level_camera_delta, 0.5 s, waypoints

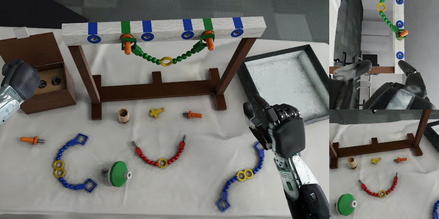R 223 491 240, -58 -9 81, 1 -99 -10, 44, tips 10 9 127, 9 81 144, -2 35 87, -18 32 83, -36 29 82. L -355 631 364, -49 63 60, 71 -11 69, 20, tips -8 12 126, -5 64 143, 4 34 85, 21 31 80, 37 31 78. Camera 757, 6 91 41, 100 -7 0

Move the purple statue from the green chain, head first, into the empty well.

R500500500500500500498t500499500i500500500 L500509500500500500480t500500500i500500500
